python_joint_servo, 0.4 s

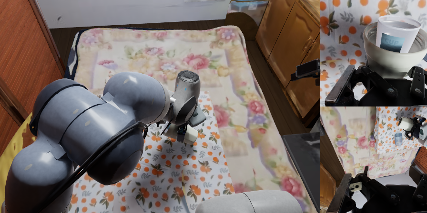R joints 2 -49 -40 -133 -2 109 -26, 326 -494 457, 46 24 -85, 2 96 29, 88. L joints -61 24 15 -119 -12 142 71, 412 -173 78, 0 -1 -100, 95 -31 0, 75. Camera -127 -25 958, 62 -6 -78, -10 -100 0
right.servo_j([0.029, -0.861, -0.690, -2.323, -0.034, 1.910, -0.449])
right.gripper.move(0.088)
left.servo_j([-1.066, 0.423, 0.270, -2.071, -0.213, 2.483, 1.238])
left.gripper.move(0.075)

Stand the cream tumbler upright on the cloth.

left.servo_j([-1.154, 0.400, 0.347, -2.033, -0.083, 2.372, 1.092])
left.gripper.move(0.034)
